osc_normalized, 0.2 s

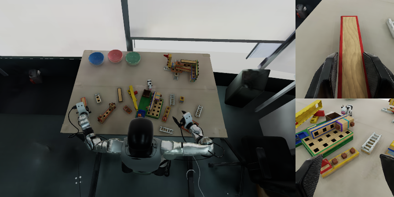R 258 -224 130, 78 55 -30, 58 -81 0, 74. L 319 451 51, 80 34 -50, 39 -92 -1, 31. Camera -180 -18 1139, 48 0 -88, 4 -100 2

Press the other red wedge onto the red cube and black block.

[0.000, 0.000, 0.000, 0.000, 0.000, 0.000, -0.85, 0.004, -0.003, 0.002, 0.000, 0.000, 0.000, 1.00]
